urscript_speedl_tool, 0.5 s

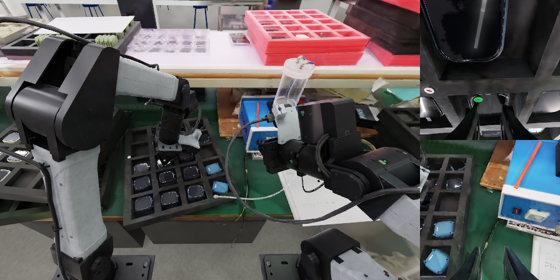R 146 343 303, -25 62 74, 95 0 32, 23. L -140 469 363, -27 96 -10, 27 -3 -96, 23. Camera 516, 1 72 69, 100 -1 0

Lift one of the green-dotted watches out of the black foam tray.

speedl(in_tool([0.000, 0.000, 0.000, 0.00, 0.00, 0.00]), a=5) # right
rq_move(192) # right
speedl(in_tool([0.004, -0.001, 0.011, 0.00, 0.01, 0.00]), a=5) # left
rq_move(193) # left
